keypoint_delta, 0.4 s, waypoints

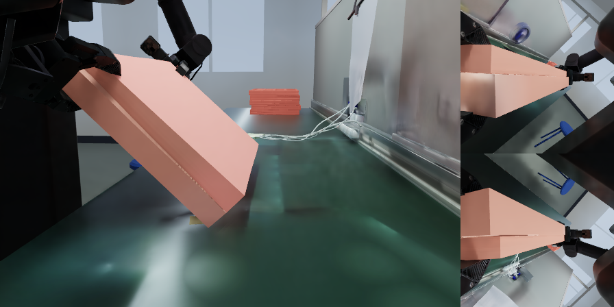R -214 9 665, 25 20 95, 75 -66 -5, 66. L -165 8 1102, 6 19 -98, -74 67 8, 69. Camera 239, 0 18 98, 100 0 0

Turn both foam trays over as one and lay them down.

R568445498510469501464544503 L566446493508468498465546504
